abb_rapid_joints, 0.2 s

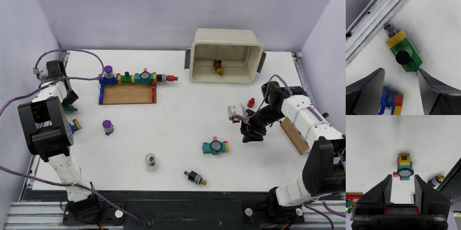R joints 5 86 63 -66 -35 -86, 249 -216 117, -1 57 -82, -100 -2 0, 42. L joints 18 111 77 -26 -19 -25, 412 477 62, 36 45 -82, 75 -66 -4, 46. Camera -184 49 954, 52 -1 -85, -1 -100 1
T_ROB_R: MoveAbsJ [4.5,85.6,63.3,-65.9,-34.7,-85.5], vmax, fine, tool0;
T_ROB_R: g_MoveTo 42.1;
T_ROB_L: MoveAbsJ [17.5,110.9,76.7,-25.7,-18.9,-25.4], vmax, fine, tool0;
T_ROB_L: g_MoveTo 45.7;

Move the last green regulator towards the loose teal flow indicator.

T_ROB_L: MoveAbsJ [17.9,110.2,78.2,-22.6,-19.7,-26.2], vmax, fine, tool0;
T_ROB_L: g_MoveTo 46.1;
